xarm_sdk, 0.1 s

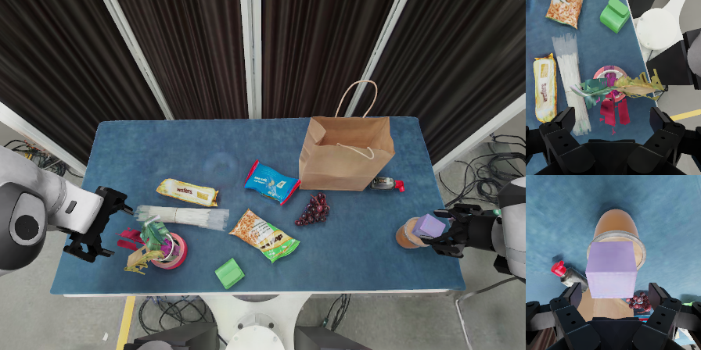R 372 -451 146, 31 43 -85, -81 59 0, 76. L 306 299 251, -5 -20 -98, -97 24 0, 85. Camera 179 -33 869, 41 3 -91, 4 -100 -1
right.set_servo_cartesian([372.4, -450.8, 146.4, 180.0, 32.1, -126.0])
right.set_gripper_position(760)
left.set_servo_cartesian([305.6, 298.9, 250.6, 179.8, -12.1, -103.6])
left.set_gripper_position(848)

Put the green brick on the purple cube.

right.set_servo_cartesian([363.8, -457.1, 162.3, 179.8, 31.9, -125.8])
right.set_gripper_position(756)
left.set_gripper_position(850)
